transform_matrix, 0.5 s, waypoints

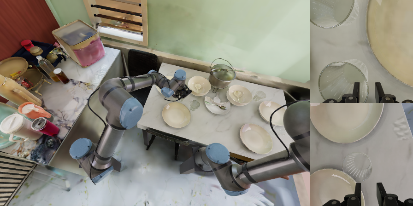R 179 -992 197, 13 17 -98, -57 -79 -21, 25. L 476 -223 85, 12 -16 -98, -58 79 -20, 25. Camera -174 -13 1019, 52 -1 -85, 3 -100 3
right matrix: 0.809 -0.574 0.126 0.179 -0.588 -0.792 0.167 -0.992 0.004 -0.209 -0.978 0.197; gripper: 0.025
left matrix: -0.804 -0.584 0.117 0.476 -0.595 0.787 -0.162 -0.223 0.003 -0.200 -0.980 0.085; gripper: 0.025

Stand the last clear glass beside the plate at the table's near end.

right matrix: 0.811 -0.570 0.130 0.179 -0.584 -0.794 0.167 -0.992 0.008 -0.211 -0.977 0.197
left matrix: -0.803 -0.583 0.122 0.471 -0.596 0.785 -0.167 -0.216 0.002 -0.207 -0.978 0.190
